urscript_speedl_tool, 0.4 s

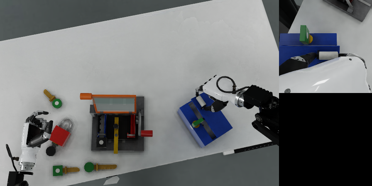R 212 1153 268, -41 87 -26, -53 0 85, 42, tips -18 112 202, -18 177 219, -32 110 174, -53 115 167, -72 125 156. L -288 1091 203, 67 -49 56, -52 24 82, 27, tips 30 114 190, 33 177 200, 39 126 148, 60 131 142, 81 134 135. Camera 1276, 0 97 25, 100 0 0

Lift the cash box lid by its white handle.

speedl(in_tool([-0.055, 0.000, -0.082, 0.00, 0.01, 0.00]), a=5) # right
rq_move(255) # right
set_thumb([0.000, 0.002, -0.001]) # right
set_index([0.001, 0.003, 0.000]) # right
set_middle([0.000, 0.000, 0.000]) # right
set_ring([0.000, 0.000, 0.000]) # right
set_little([0.000, 0.000, 0.000]) # right
speedl(in_tool([0.000, 0.000, 0.000, 0.00, 0.00, 0.00]), a=5) # left
rq_move(162) # left
set_thumb([0.000, 0.000, 0.000]) # left
set_index([0.000, 0.000, 0.000]) # left
set_middle([0.000, 0.000, 0.000]) # left
set_ring([0.000, 0.000, 0.000]) # left
set_little([0.000, 0.000, 0.000]) # left
